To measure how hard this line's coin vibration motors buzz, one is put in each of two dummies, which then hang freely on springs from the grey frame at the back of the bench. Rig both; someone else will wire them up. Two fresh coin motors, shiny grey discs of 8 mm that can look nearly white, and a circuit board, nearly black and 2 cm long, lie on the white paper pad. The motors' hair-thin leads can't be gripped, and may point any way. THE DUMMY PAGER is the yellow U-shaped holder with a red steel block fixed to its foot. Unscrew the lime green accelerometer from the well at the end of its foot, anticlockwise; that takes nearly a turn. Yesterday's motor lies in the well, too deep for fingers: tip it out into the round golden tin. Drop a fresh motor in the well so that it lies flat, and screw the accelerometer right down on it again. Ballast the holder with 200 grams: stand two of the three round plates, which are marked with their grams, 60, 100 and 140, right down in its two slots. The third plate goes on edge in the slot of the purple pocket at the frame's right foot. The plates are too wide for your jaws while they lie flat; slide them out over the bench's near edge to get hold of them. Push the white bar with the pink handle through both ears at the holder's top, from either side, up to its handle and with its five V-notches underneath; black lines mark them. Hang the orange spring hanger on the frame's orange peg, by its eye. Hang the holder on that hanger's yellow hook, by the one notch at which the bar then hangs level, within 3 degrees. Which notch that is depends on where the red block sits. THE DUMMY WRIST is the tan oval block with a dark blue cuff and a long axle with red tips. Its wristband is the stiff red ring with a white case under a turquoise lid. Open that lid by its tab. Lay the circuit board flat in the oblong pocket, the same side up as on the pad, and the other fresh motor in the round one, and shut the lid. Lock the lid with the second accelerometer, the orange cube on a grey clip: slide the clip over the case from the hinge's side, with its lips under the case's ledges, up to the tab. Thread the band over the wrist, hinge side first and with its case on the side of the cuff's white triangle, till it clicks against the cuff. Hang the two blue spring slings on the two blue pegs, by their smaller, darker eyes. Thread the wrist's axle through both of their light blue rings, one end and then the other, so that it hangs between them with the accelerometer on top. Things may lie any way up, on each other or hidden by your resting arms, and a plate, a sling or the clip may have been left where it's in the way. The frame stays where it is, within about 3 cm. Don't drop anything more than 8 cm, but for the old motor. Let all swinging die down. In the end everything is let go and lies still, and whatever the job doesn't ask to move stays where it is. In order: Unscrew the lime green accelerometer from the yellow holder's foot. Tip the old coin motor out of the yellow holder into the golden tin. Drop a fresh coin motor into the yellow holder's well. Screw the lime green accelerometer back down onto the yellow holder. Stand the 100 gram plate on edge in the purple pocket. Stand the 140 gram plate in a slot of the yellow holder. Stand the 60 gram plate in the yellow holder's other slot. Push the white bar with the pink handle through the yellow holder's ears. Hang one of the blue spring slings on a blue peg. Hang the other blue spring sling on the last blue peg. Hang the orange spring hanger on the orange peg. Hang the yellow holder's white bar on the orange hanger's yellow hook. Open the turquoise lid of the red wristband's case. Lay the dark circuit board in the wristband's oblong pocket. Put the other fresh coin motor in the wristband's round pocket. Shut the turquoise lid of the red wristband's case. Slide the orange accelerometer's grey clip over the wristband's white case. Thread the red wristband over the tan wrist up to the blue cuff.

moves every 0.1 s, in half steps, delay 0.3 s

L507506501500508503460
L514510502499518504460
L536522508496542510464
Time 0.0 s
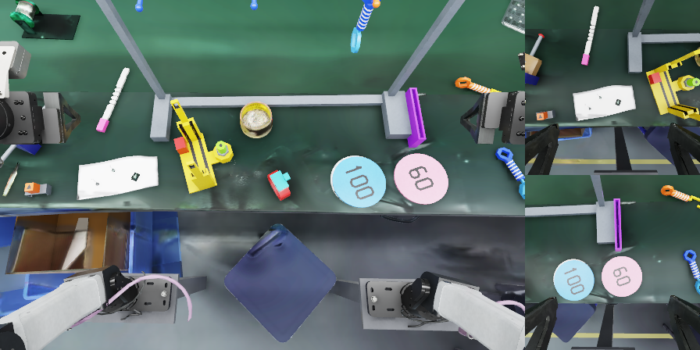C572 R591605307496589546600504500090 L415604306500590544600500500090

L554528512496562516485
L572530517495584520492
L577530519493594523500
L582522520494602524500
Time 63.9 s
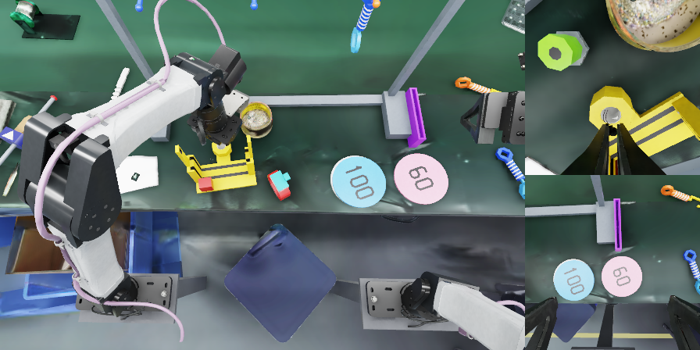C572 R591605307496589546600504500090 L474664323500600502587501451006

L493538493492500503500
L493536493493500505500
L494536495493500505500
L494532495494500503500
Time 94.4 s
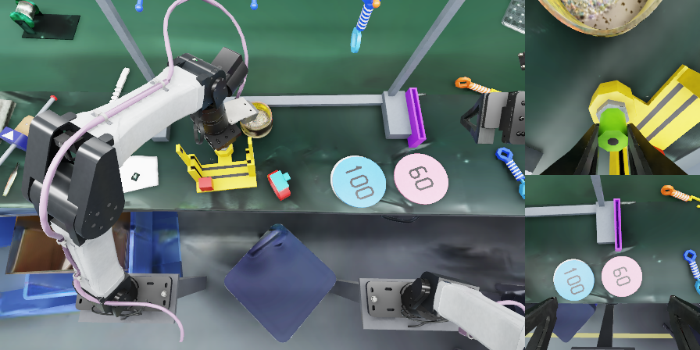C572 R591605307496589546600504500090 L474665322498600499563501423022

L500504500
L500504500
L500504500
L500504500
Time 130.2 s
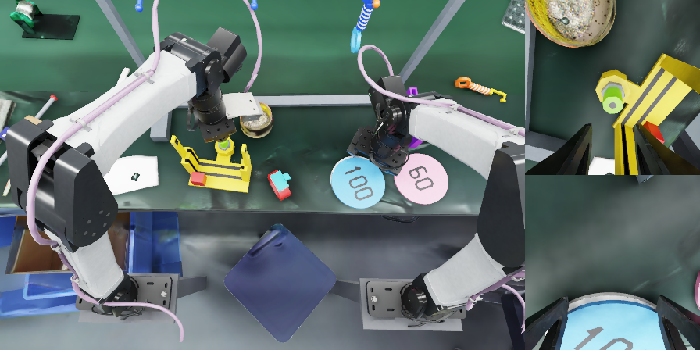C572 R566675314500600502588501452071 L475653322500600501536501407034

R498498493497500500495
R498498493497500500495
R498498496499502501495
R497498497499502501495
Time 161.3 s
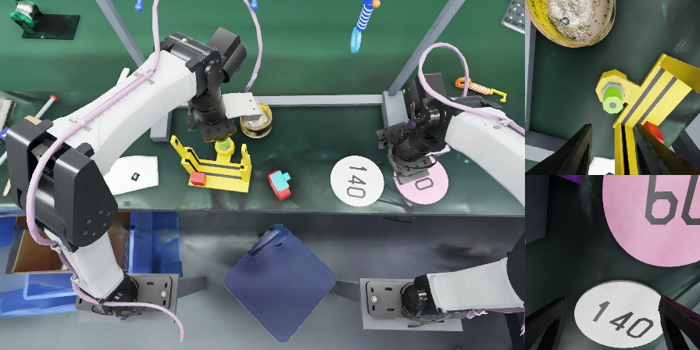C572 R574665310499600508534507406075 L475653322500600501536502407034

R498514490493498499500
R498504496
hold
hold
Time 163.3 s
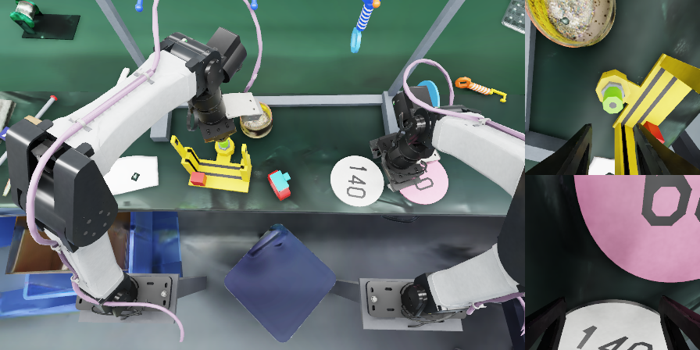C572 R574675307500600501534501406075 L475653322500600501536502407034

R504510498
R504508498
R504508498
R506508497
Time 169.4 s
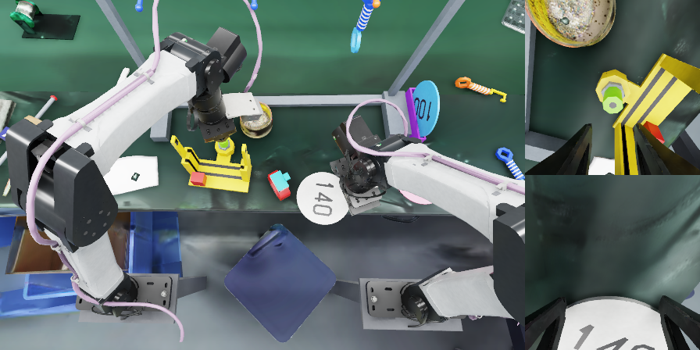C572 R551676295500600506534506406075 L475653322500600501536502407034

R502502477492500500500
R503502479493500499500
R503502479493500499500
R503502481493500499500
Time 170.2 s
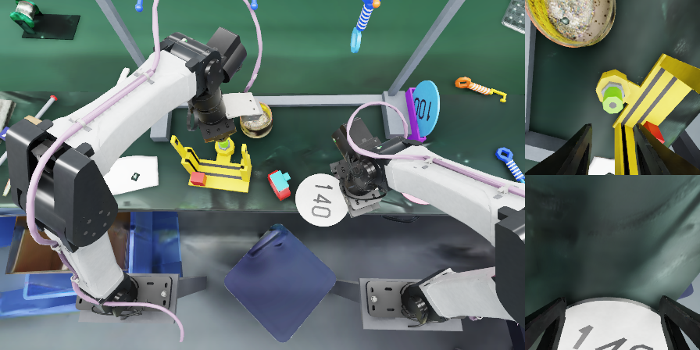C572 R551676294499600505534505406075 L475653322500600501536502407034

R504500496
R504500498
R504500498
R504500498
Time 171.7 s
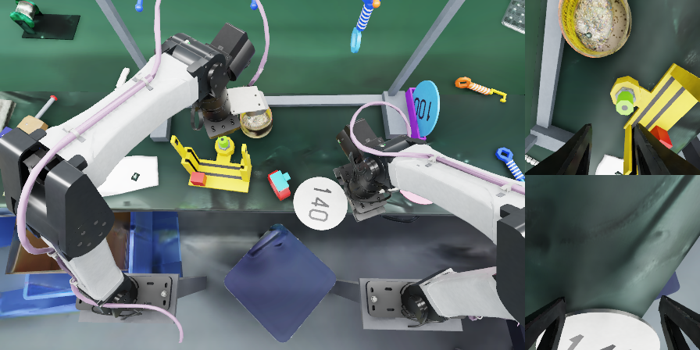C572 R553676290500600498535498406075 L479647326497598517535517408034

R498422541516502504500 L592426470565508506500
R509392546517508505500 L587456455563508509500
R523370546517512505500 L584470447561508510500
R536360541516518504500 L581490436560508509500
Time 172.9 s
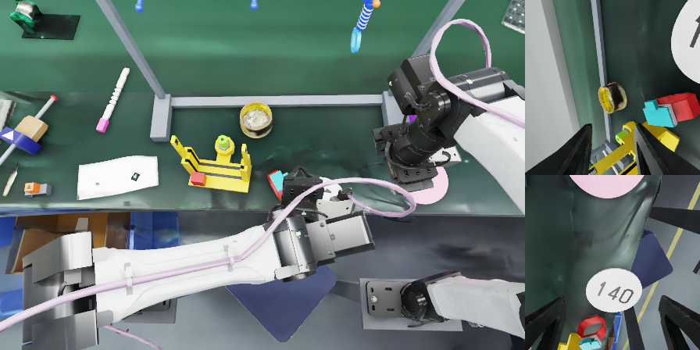C572 R563639296500600497521497402075 L519641291504557582492582443034

R505476524516502501500 L505578432540514498500
R504480528517502502500 L511576437535512489500
R503482532519502503500 L519574441529510480500
R503482535520502502500 L532564453523506466500
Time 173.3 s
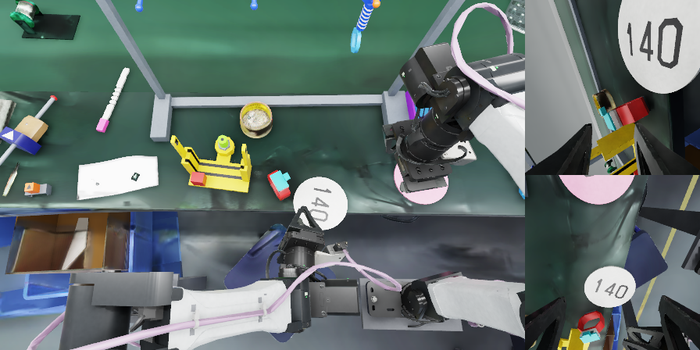C572 R565635294500600494519494402075 L520658276509544589475588460034

R503482535520502502500 L541556461516504455500
R502482534519502503500 L542534492512500457500
R500486527516502501500 L537516515510498463500
R501490517511500499500 L527498530509496473500
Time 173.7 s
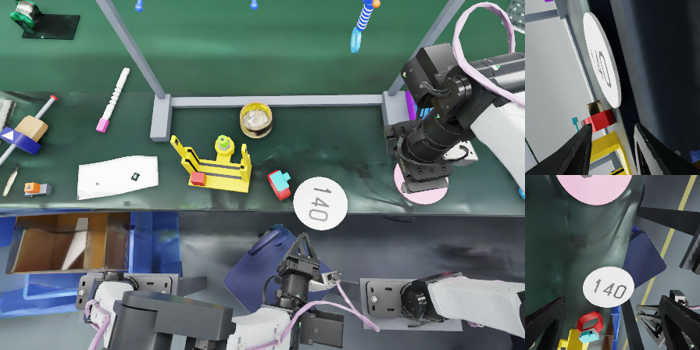C572 R565634294500600494518494402075 L523672265519534592475592471034

R500496508506500500500 L519492536508496483500
R502498504 L507494528508496491500
L501500517507496495500
L497504506506498497500
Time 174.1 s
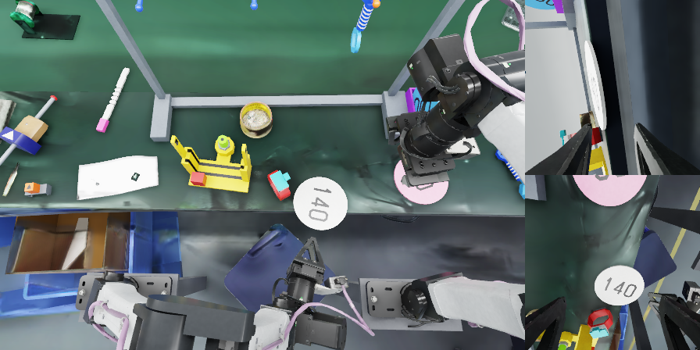C572 R565632298499600501518501402075 L529676265526530592488595472034

L496504504506496497500
L493506505507496498500
L493506505506496500500
L493504505506496500500
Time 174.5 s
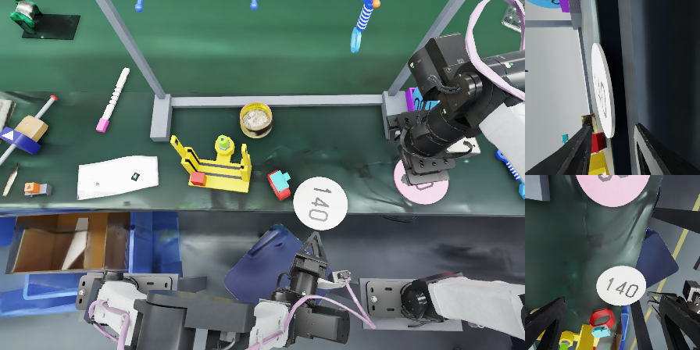C572 R565632298499600502518502402075 L530675267526529592491596473034

L494500503
L497498503
hold
hold
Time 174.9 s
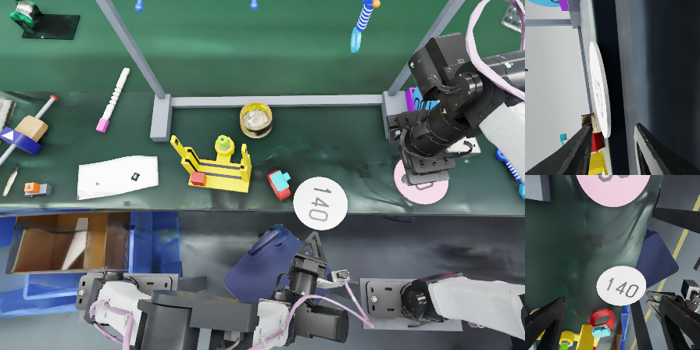C572 R565632298499600502518502402075 L530676268525527593491596474034

hold
hold
L500506494503502497500
L501510490507502495500
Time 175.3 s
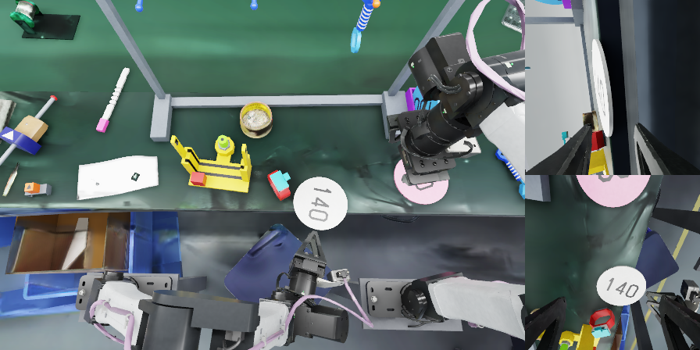C572 R565632298499600502518502402075 L529675268525526593491597476034

L504512496507502495500
L507508507507502495500
L514498518504502496500
L517492529
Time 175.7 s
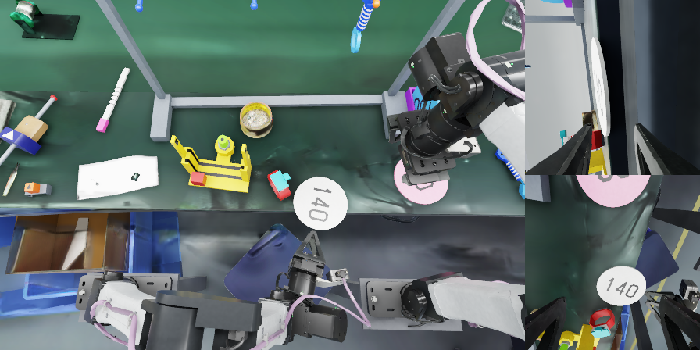C572 R565632298499600502518502402075 L529677268524524594493597477034

L519492539
L519496544
L517492532
L518486516497508500500
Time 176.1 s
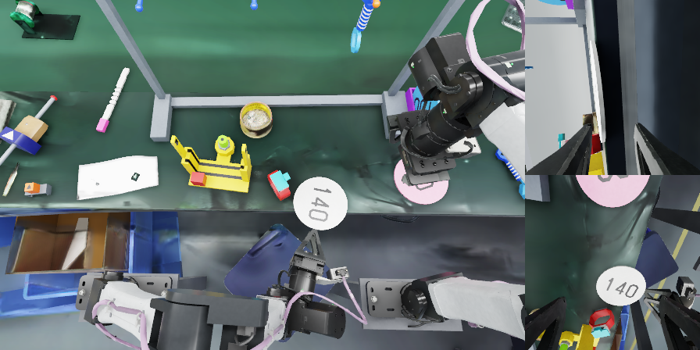C572 R565632298499600502518502402075 L530677270525521595494598480034

L517476502497510500500
L515466498496508499500
L515458498496508496500
L518448498495506493500
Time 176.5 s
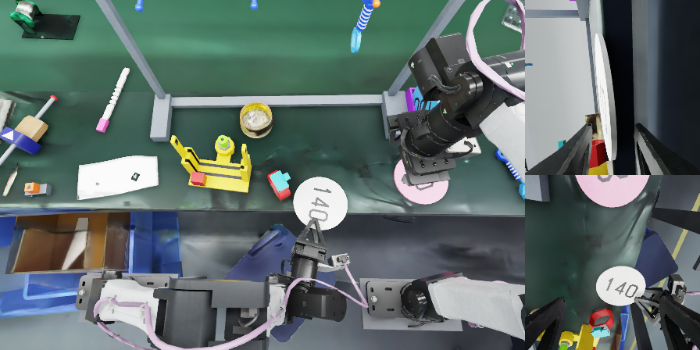C572 R565632298499600502518502402075 L530677276523520595493598481034

L518452498495506493500
L515462498496506496500
L513474498496506499500
L513476498496506496500
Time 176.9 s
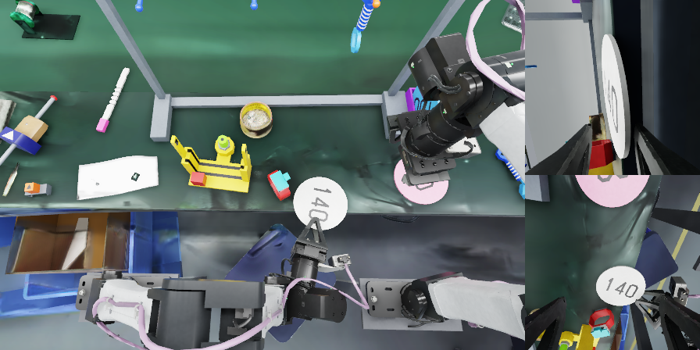C572 R565632298499600502518502402075 L530674276524520595493598482034

L513474498496506496500
L514474499496506496500
L515472498497506494500
L514476499497504494500
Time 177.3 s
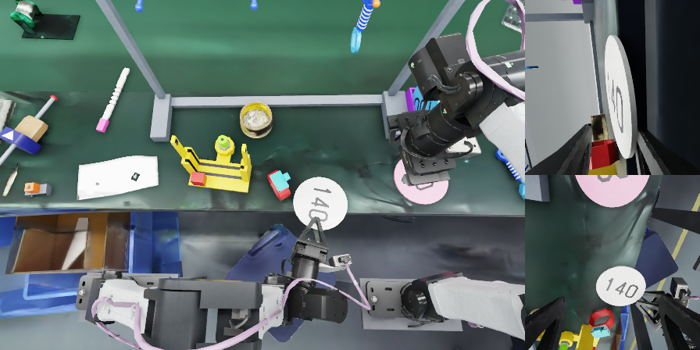C572 R565632298499600502518502402075 L530673276524520595492598481034

L508486500
L504496501
hold
hold
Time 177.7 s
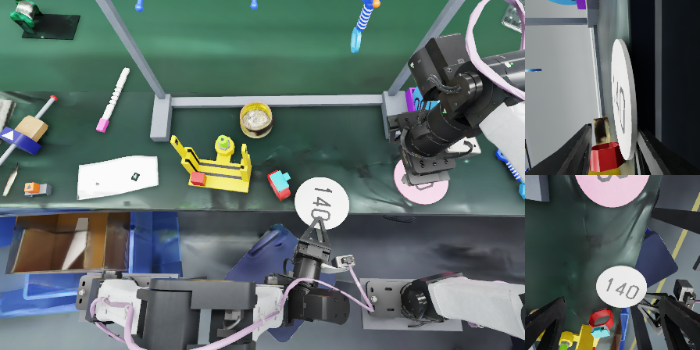C572 R565632298499600501518502402075 L532670276526521594493598480034

L500500500500500500465
L500498500500500500465
L500498500500500500485
hold
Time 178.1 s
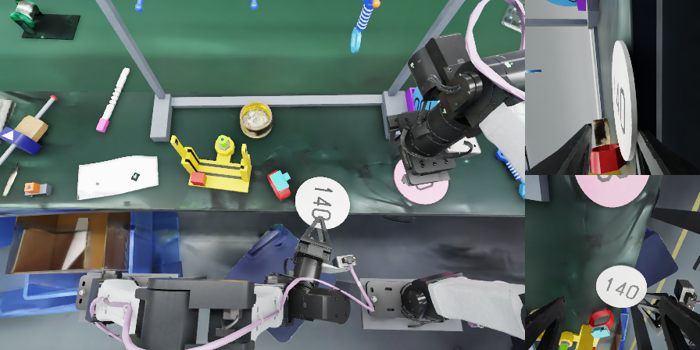C572 R565632298499600501518501402075 L532670276527521594493598480024

hold
hold
hold
hold
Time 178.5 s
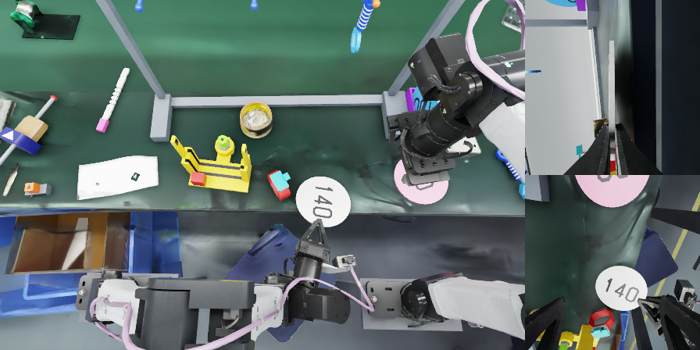C572 R565632298499600501518501402075 L532670276527522594493598480004

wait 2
L499486501
L497474503499498499496
L496452504494498500496
L493436507493498499496
L496434507492498500496
L498444509492500503496
L500460508492500506496
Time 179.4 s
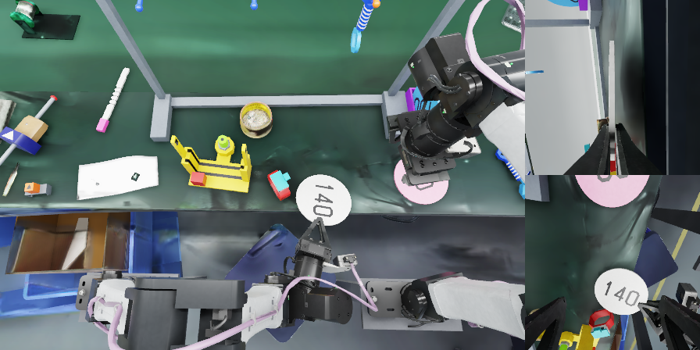C572 R565632298499600501518501402075 L532665276527523594492597478004

L503468508492502509496
L505466510492502506496
L505460513493502505496
L505454515492502503496
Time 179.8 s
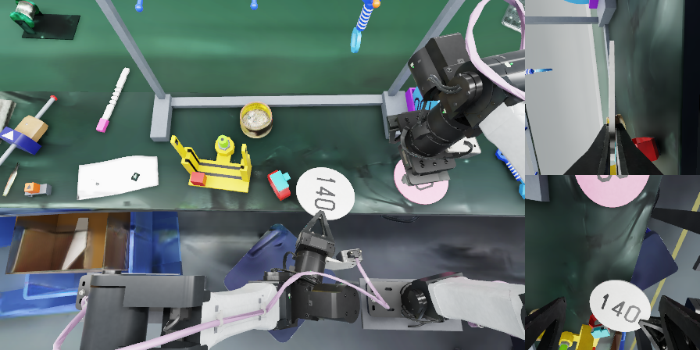C572 R565632298499600501518501402075 L531655278526527593490596475004

L504452517492502503496
L501448520492502503496
L500448521492502506496
L493440529489502506496
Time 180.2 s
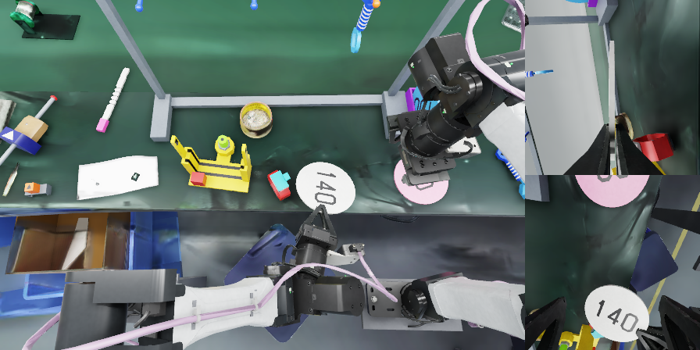C572 R565632298499600501518501402075 L531650280526532591487595471004

L487432532488502508496
L471418541485500508496
L460410547483500509496
L443406548479500511496
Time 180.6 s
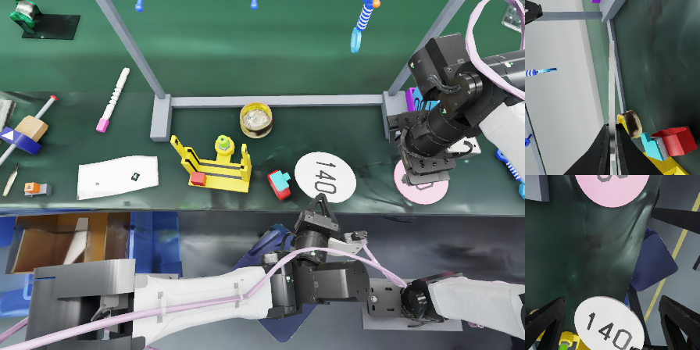C572 R565632298499600501518501402075 L529642285525537589485593466004

L431408546478500512496
L419418535475502515496
L413426524474502517496
L406438511471502517496
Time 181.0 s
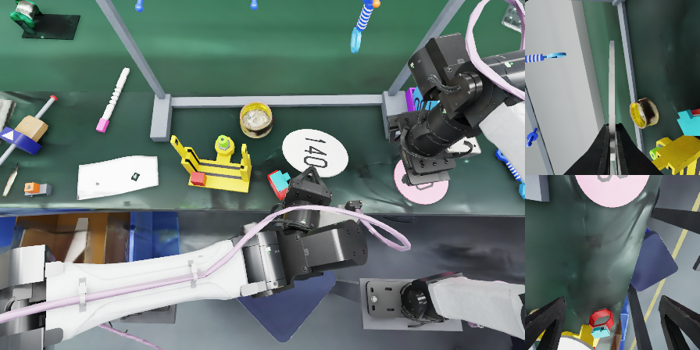C572 R565632298499600501518501402075 L521626294522545587484589458004

L401444504470502516496
L406456496471504514496
L413466488471504514496
L436478484475506512496
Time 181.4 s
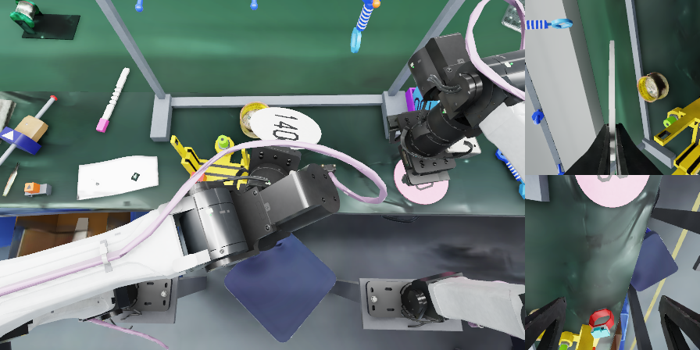C572 R565632298499600501518501402075 L506612300517556581482583447004

L438484479474506511496
L435484476471504508496
L431484472469504507496
L434482469469504504496
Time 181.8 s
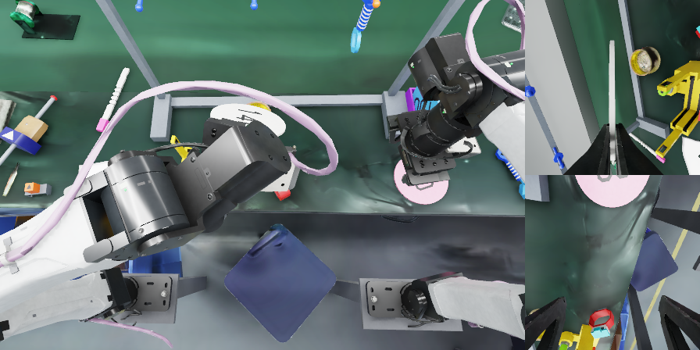C572 R565632298499600501518501402075 L492605300513566574479575437004

L440494464466504504496
L447504463463504504496
L459516465458504505496
L467524467455506502496
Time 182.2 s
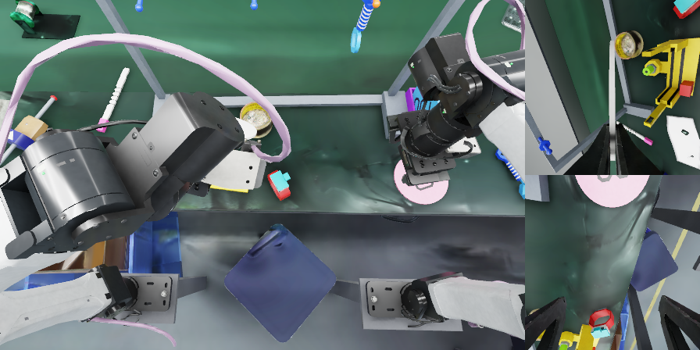C572 R565632298499600501518501402075 L479601297510576565479565427004

L483536474450506501496
L498550482446504500496
L514568497443504500496
L523578507445504498496
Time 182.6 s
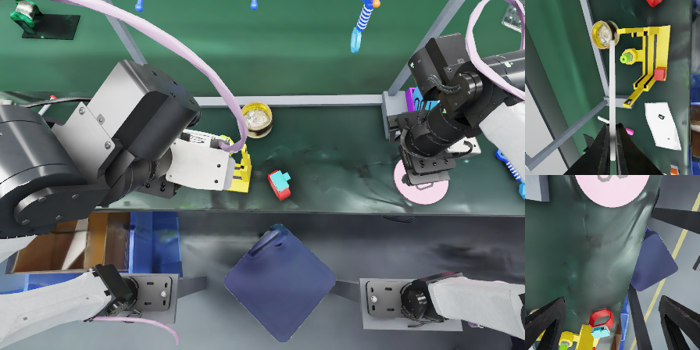C572 R565632298499600501518501402075 L470602294508586550480551416004

L526576516452502496496
L529572519456502495496
L528566520463502493496
L526562521467502494496
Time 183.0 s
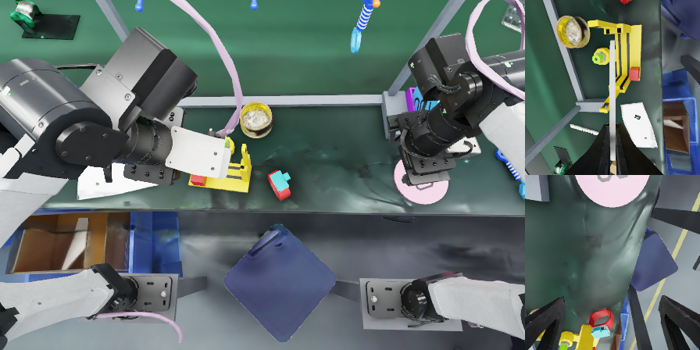C572 R565632298499600501518501402075 L468611295506596528483529406004

L523544516477502495496
L522540515481502494496
L520538513483502495496
L518538513483500495496
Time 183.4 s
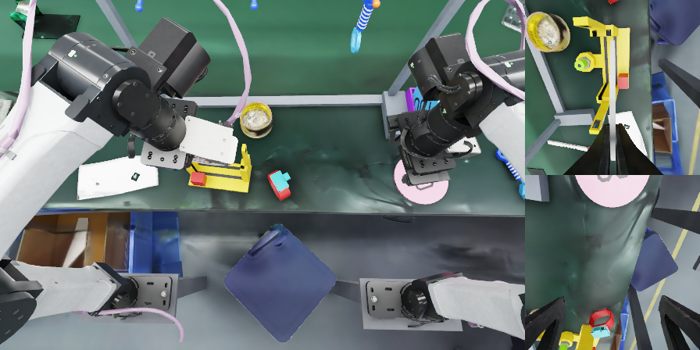C572 R565632298499600501518501402075 L469621299505599512485513402004

L516538509484502496496
L516534506484502496496
L514532505484502496496
L513536504483502498496
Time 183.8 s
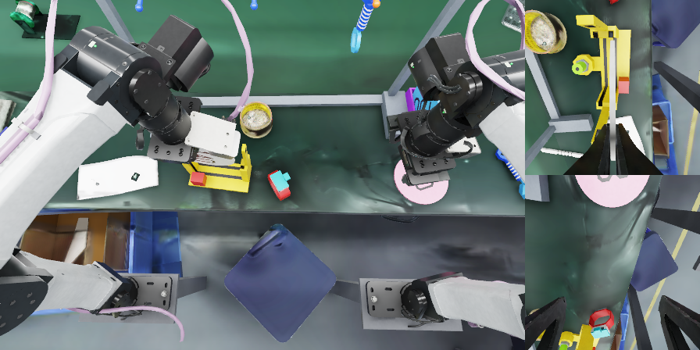C572 R565632298499600501518501402075 L469624302506600508487509401004

L513538504483502498496
L514532499486502498496
L513530498486502498496
L511532499486502498496
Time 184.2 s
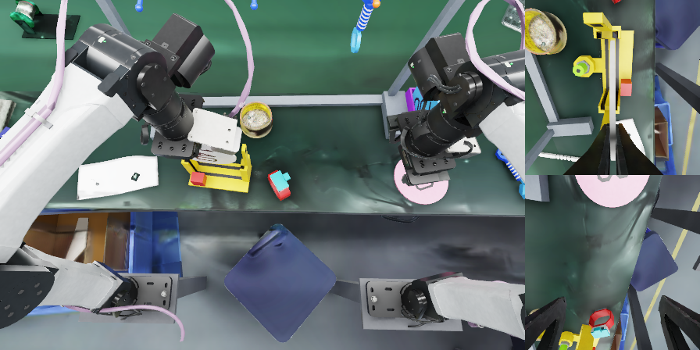C572 R565632298499600501518501402075 L470627304506600506487507401004

L510530498486502498496
L511528497486502498496
L513526495487502499496
L513524495487502499496
